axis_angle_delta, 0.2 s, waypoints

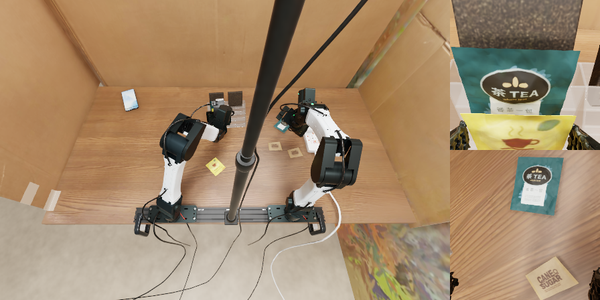R 386 -263 141, 43 6 -90, -53 -79 -30, 86. L 499 64 85, 89 7 -46, 9 -100 2, 64. Camera -170 41 899, 48 -1 -88, -1 -100 1

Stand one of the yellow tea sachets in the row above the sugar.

right position: 5.4 -2.3 -1.1; rotation: -0.14 0.94 -0.32 13.9
left position: 0.0 0.1 0.0; rotation: 0.99 0.11 -0.08 0.3; gripper: 7.6
